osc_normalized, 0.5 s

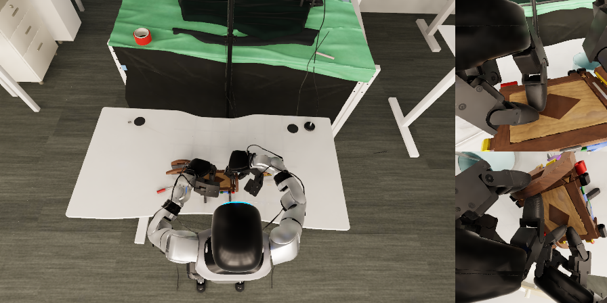R 308 -25 155, 0 4 -100, 1 100 4, 10, tips 4 74 128, 3 92 123, -44 44 62. L 301 81 131, -3 -19 -98, -81 57 -9, 0, tips 19 -79 125, 19 -80 127, -33 -36 59. Camera -133 37 1129, 50 -3 -87, -1 -100 2

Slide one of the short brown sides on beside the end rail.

[0.022, -0.003, 0.000, 0.000, 0.000, 0.000, 1.00, 0.000, 0.000, 0.000, 0.000, 0.000, 0.000, 0.000, 0.000, 0.000, 0.002, 0.001, 0.000, 0.000, 0.000, 0.000, 1.00, 0.000, 0.000, 0.000, 0.000, 0.000, 0.000, 0.000, 0.000, 0.000]
